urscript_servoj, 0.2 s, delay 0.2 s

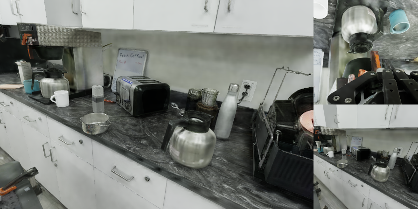R joints 10 -13 58 -121 -23 149 57, 266 601 352, 55 40 -74, -50 86 9, 0. Camera 128 -471 379, 74 58 -35, 64 -76 9
servoj([0.1686, -0.2198, 1.0062, -2.1042, -0.4055, 2.6043, 0.9933])
rq_move(254)

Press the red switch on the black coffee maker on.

servoj([0.2681, 0.2904, 1.1341, -1.5909, -0.9452, 2.2278, 1.2397])
rq_move(255)
